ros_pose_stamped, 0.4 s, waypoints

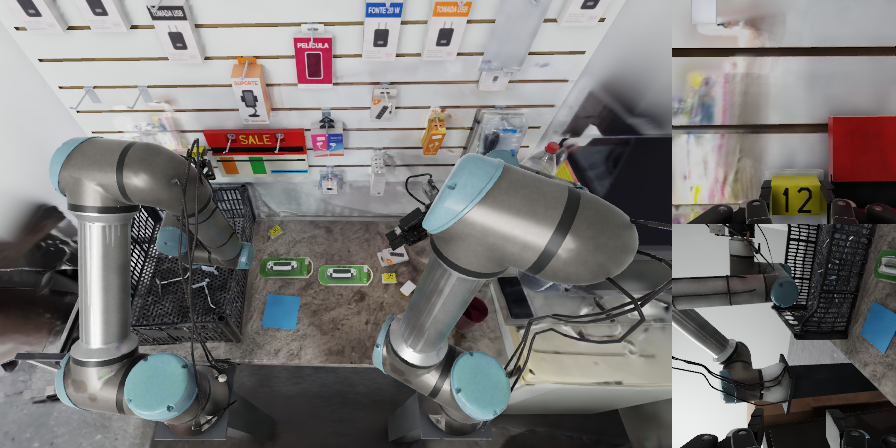R 341 -171 375, -40 86 -31, 13 -28 -95, 52. L 644 384 380, 100 -1 4, -1 -100 0, 38. Camera -128 -32 1162, 55 0 -83, 0 -100 0
right_pose: {position: {x: 0.3412, y: -0.1711, z: 0.3753}, orientation: {x: -0.790, y: -0.171, z: 0.126, w: 0.574}}
right_gripper: {position: 0.0519}
left_pose: {position: {x: 0.6438, y: 0.3842, z: 0.3801}, orientation: {x: 0.695, y: -0.004, z: 0.719, w: 0.005}}
left_gripper: {position: 0.0382}

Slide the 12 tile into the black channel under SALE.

right_pose: {position: {x: 0.3415, y: -0.1714, z: 0.3753}, orientation: {x: -0.789, y: -0.172, z: 0.124, w: 0.577}}
right_gripper: {position: 0.0518}
left_pose: {position: {x: 0.6495, y: 0.3854, z: 0.3730}, orientation: {x: 0.704, y: 0.004, z: 0.711, w: 0.004}}
left_gripper: {position: 0.0000}
